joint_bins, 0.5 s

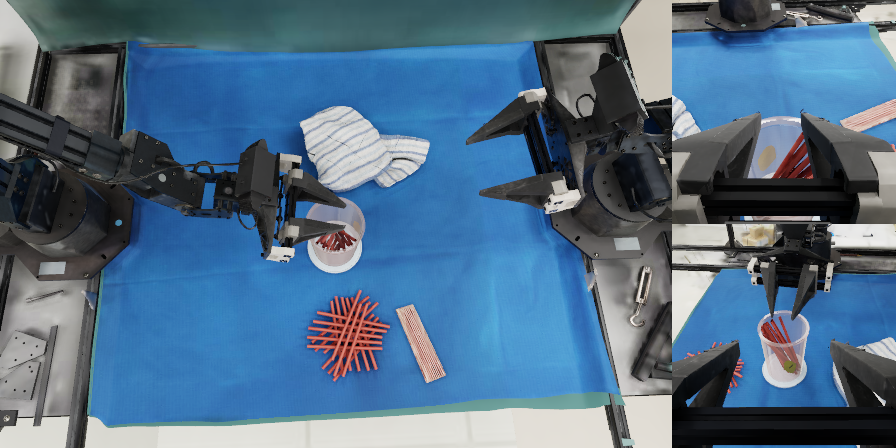R joints 6 -51 65 18 0 -18, -26 -172 275, -10 97 -24, 99 10 0, 67. L joints -6 2 50 -1 -38 1, -49 13 170, -10 -96 -26, -99 10 0, 29. Camera -271 28 795, 32 -2 -95, -4 -100 1

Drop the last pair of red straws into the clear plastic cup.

128 128 128 128 128 128 254 128 34 148 122 202 134 255
